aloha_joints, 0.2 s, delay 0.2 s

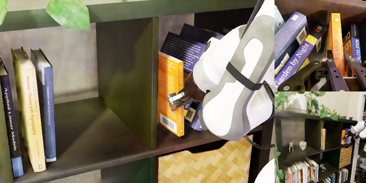R joints -47 18 22 -136 -40 203 8, 633 -150 104, 75 1 -66, -9 99 -8, 18. Camera -198 371 532, 83 -41 -37, -44 -90 0
[-0.815, 0.311, 0.380, -2.374, -0.700, 3.544, 0.132, 0.20]

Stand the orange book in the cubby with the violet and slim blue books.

[-0.647, 0.351, 0.264, -2.344, -0.543, 3.555, 0.003, 0.01]
